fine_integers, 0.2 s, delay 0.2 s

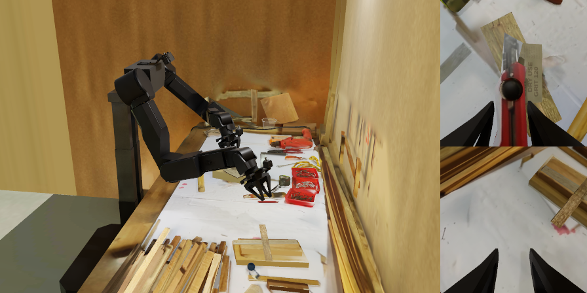R 544 -421 106, 53 -45 -72, -64 -76 0, 37. L 390 -12 103, 32 -34 -88, -71 -70 1, 38. Camera 539 -1823 807, -11 93 -34, 99 12 0
54370,-42099,10630,25355,-9266,10168,3661,39014,-1234,10343,26487,-11064,6527,3842

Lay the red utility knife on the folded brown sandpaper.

54366,-42113,10634,25348,-9274,10166,3787,40531,-4936,9819,26319,-11440,6594,0
